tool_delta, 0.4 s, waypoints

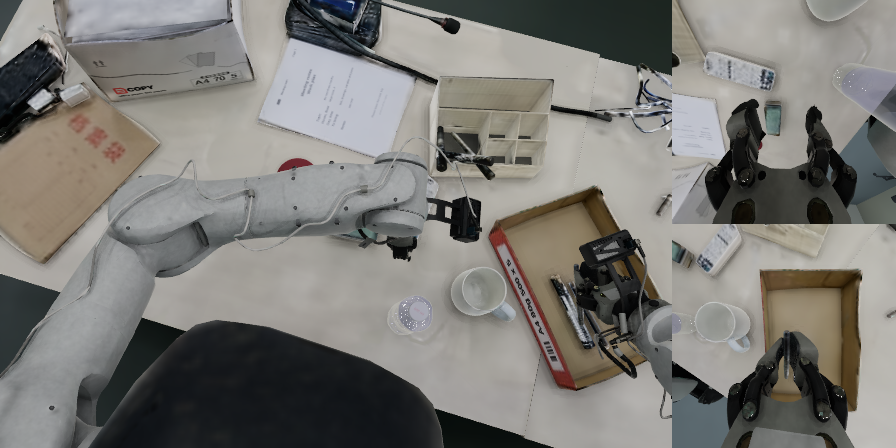R 416 847 113, -21 80 57, 94 0 34, 7. L 124 878 185, 18 98 -2, -11 0 -99, 60. Camera 1012, 0 97 23, 100 0 0

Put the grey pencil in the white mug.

R556421471492549507493 L404469533500479504506
